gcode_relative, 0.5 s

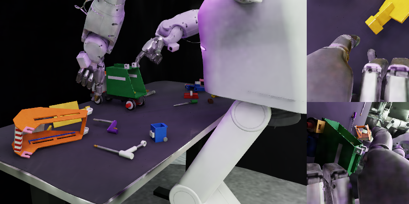R 485 -112 182, -49 69 -53, -81 -15 56, 92, tips -52 -42 201, -53 -150 200, -18 -75 99, 1 -78 91, 19 -87 80. L 528 194 72, -11 36 -93, 87 -41 -26, 26, tips -43 78 196, -41 112 196, -17 75 101, 3 76 93, 21 82 84. Camera -227 922 338, 54 -80 -26, -83 -56 0

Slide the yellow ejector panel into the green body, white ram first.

T1 G91 G1 X0.0 Y0.0 Z0.0 A0.0 B0.0 C0.0 S93.7
T2 G91 G1 X3.1 Y6.9 Z1.8 A3.6 B0.1 C-1.9 S28.5
